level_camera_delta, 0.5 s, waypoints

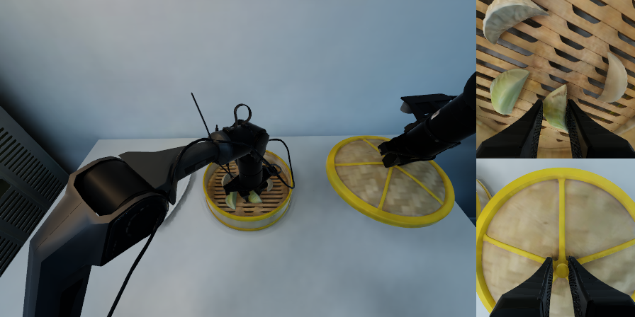R 329 355 318, -4 95 31, 99 1 10, 18. L 16 501 335, 2 100 5, 92 -4 39, 26. Camera 549, -3 73 69, 100 4 0

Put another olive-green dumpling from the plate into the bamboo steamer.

R500500500500500500482 L504511501501502500515
